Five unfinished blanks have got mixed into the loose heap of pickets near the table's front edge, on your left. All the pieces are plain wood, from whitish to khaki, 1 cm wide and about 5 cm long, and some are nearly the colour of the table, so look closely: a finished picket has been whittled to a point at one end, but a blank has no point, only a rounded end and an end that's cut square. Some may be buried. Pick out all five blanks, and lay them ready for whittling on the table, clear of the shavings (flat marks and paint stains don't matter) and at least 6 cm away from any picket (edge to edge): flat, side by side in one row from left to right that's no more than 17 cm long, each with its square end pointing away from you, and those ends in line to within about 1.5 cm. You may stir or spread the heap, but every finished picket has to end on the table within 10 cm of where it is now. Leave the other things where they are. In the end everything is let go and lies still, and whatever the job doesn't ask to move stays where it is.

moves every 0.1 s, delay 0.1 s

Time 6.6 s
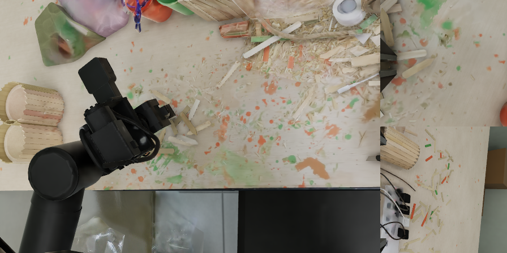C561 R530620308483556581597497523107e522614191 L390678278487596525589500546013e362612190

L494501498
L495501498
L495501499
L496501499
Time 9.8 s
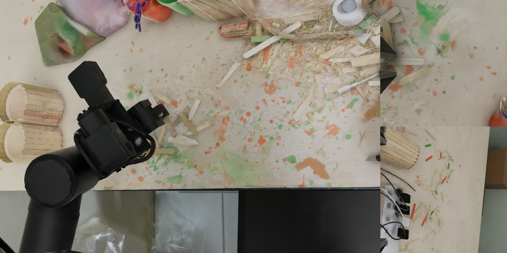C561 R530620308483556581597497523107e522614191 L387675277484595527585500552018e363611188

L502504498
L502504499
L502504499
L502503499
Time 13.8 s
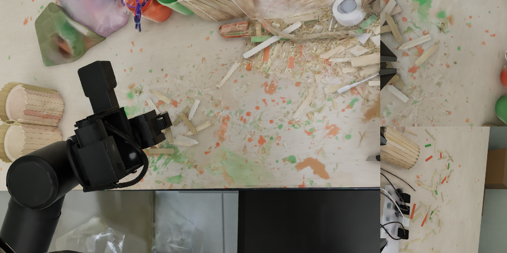C561 R530620308483556581597497523107e522614191 L395670274495595531599500517009e351607193

L524499494500537500500e477495529
L524499495500537501500e481497532
L524499496501537501500
L524499496501538500500
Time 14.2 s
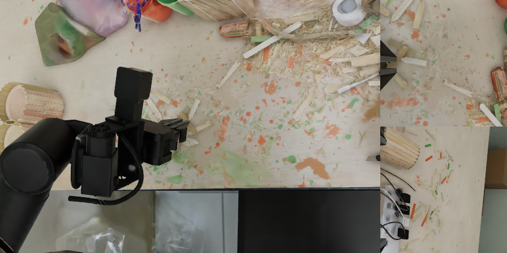C561 R530620308483556581597497523107e522614191 L404670271511595528593500464009e342604206

L524498495501537500500
L524498496501537501500
L525499495501538501500e488486556
L525499495501538500500e491482560
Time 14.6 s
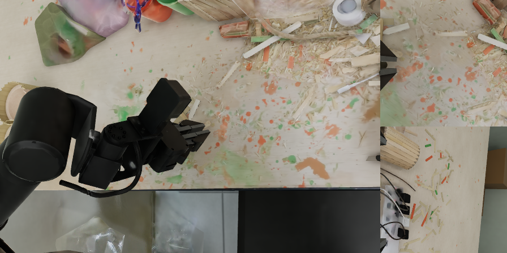C561 R530620308483556581597497523107e522614191 L414670267525595518561500421009e337601224

L523499495501538500500
L524498494501538501500
L524499494502538501500
L525499494501538500500
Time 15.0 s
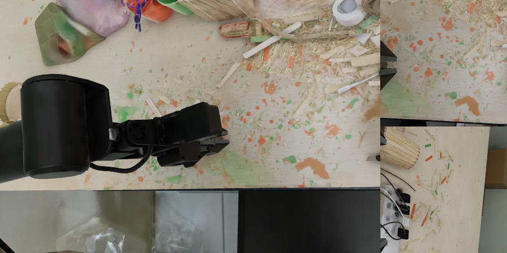C561 R530620308483556581597497523107e522614191 L424670264531595503512500401009e337594247

L522500494501538501500
L521501496502538501500
L522502495501538501500
L521502496501538502500
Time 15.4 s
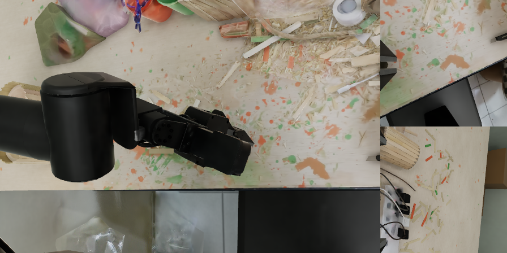C561 R530620308483556581597497523107e522614191 L435669260529595486458500409009e346585268

L521502497502538501500
L521502497502538501500
L521503497502537501500
L522502498502537501500e543491521
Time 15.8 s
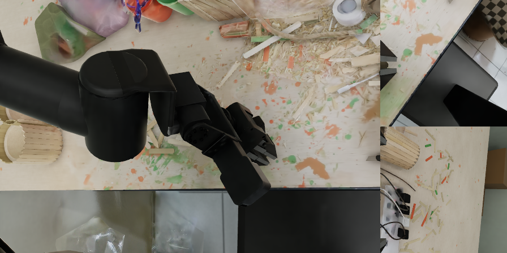C561 R530620308483556581597497523107e522614191 L444670257518595474417500444009e362577283

L521505497501536501500e544497515
L523508496501535500500
L517513499501527501500
L511516500501518501500
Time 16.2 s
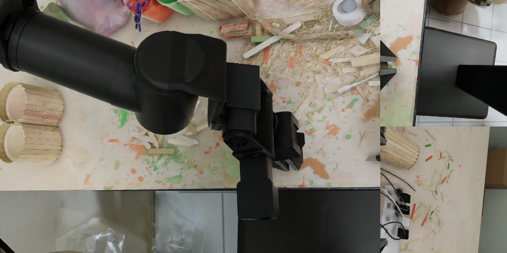C561 R530620308483556581597497523107e522614191 L454671254503595469400501492009e379576288

L504515501501508501500e508518493
L500512500e496521490
L501508498
L501505500
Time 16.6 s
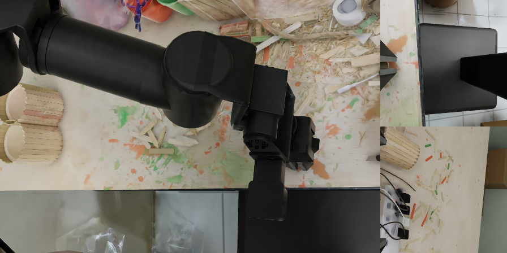C561 R530620308483556581597497523107e522614191 L455676254499595469400500503009e384580287

L500503501500500500509
L500501501500500500509e495509495
L501500500500501500507e493511494
hold
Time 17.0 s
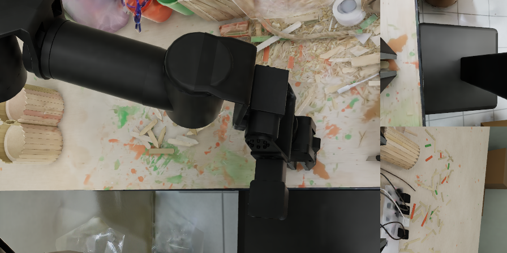C561 R530620308483556581597497523107e522614191 L455677254498595469400499503016e383582286

L501495500
L499490502
L499492501
L501497501e495505497
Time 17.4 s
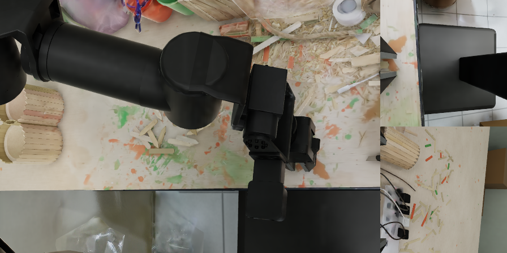C561 R530620308483556581597497523107e522614191 L455675254499595469400500503018e382583285

Le495506496
hold
hold
hold
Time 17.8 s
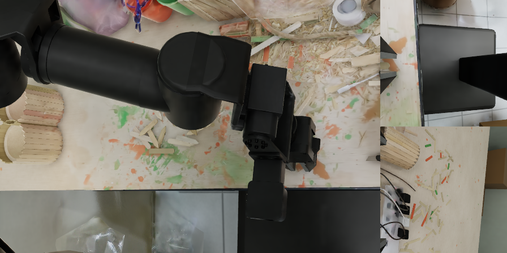C561 R530620308483556581597497523107e522614191 L455675254499595469400500503018e381584285

hold
hold
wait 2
L490493504501503500500
L480486507502507500500
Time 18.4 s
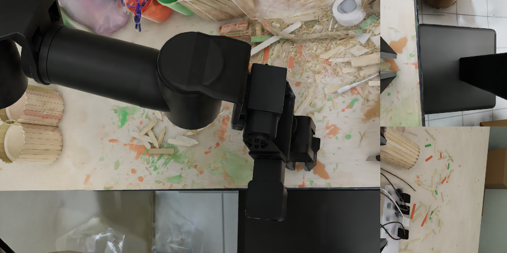C561 R530620308483556581597497523107e522614191 L455674254498595469400500504018e380583285

L460487514503513500500
L444492517503519500500e464477501
L436497522503520500500e462477498
L436499521502520500500
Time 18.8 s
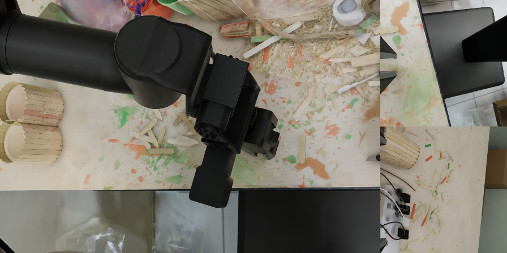C561 R530620308483556581597497523107e522614191 L438670260493596474403500526018e369576286

L436500522503520500500
L435500522503520500500
L436502521502520500500
L437504521502520500500e473488488
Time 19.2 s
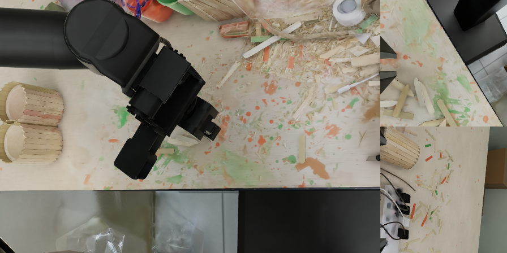C561 R530620308483556581597497523107e522614191 L413670269488597480416501554018e357567285

L452505516502514500500e478495488
L470506510502508499500
L488503504501504499500
L496500501
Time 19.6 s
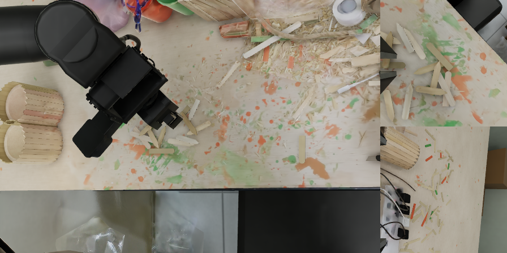C561 R530620308483556581597497523107e522614191 L396673276485598485427499569018e349564281

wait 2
L499502498
L498504497
L497505496
L497505495
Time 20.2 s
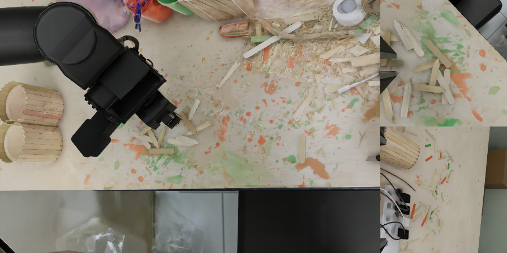C561 R530620308483556581597497523107e522614191 L395673276485598486428499569018e349564281

L498504496
L498504495
L498505495
L498505495
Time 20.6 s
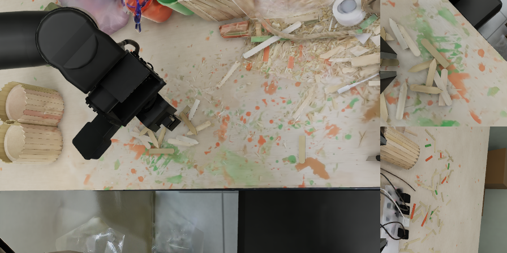C561 R530620308483556581597497523107e522614191 L394675275485598486428499569018e348565280

L498505495
L498504496
L499503497
L500503498
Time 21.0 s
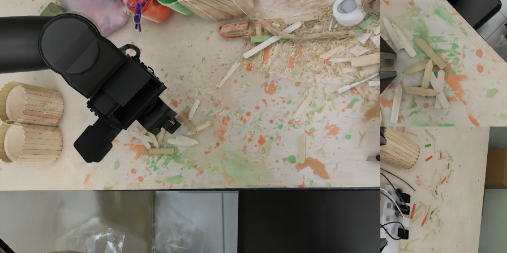C561 R530620308483556581597497523107e522614191 L394676274485598485428499569018e348566280

L500504499
L500504499
L500503499
L500503499
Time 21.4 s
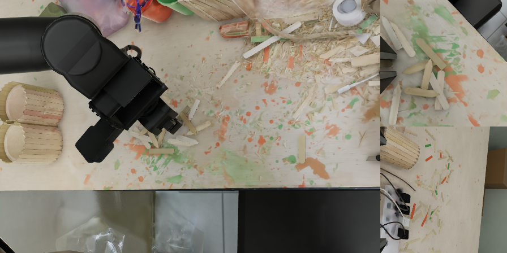C561 R530620308483556581597497523107e522614191 L394677274485598485427499569018e348566280

L500503499
L500502499
L500502498
L500503499
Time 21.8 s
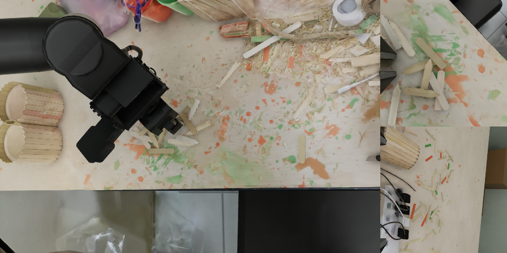C561 R530620308483556581597497523107e522614191 L394678274485598485428500569018e349567280

L500503499
L500500500
hold
L500499500
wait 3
L500501499
hold
L500501499500500500489
L500501500500500500489
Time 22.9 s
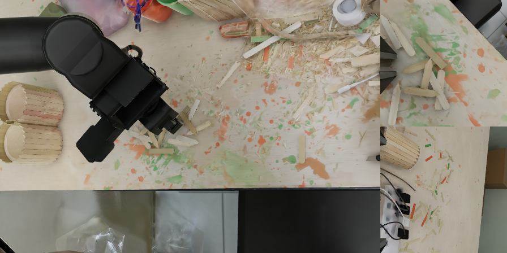C561 R530620308483556581597497523107e522614191 L393678274485598485428499569016e349567280

L500500499500500500493
hold
L496497501
L492493504
